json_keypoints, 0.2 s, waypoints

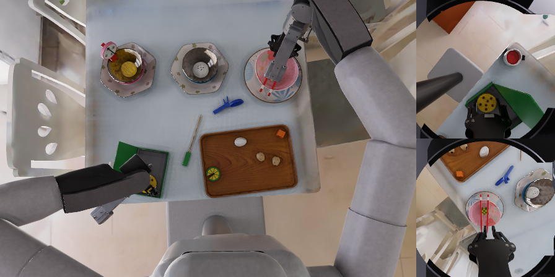R 568 -206 177, 0 1 -100, 50 86 1, 15. L 218 226 24, -6 7 -100, 77 64 0, 59. Camera 201 25 1012, 15 -1 -99, -6 -100 0
{"right": {"points": [568.5, -206.8, 296.9, 559.4, -220.8, 176.7, 577.2, -190.3, 177.0]}, "left": {"points": [224.6, 217.8, 144.0, 248.0, 250.9, 24.3, 187.6, 200.4, 24.5]}}

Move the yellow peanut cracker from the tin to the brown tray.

{"right": {"points": [568.3, -207.1, 296.7, 559.3, -221.0, 176.6, 577.0, -190.6, 176.9]}, "left": {"points": [229.7, 204.4, 175.3, 238.2, 224.1, 55.8, 209.4, 200.1, 55.7]}}
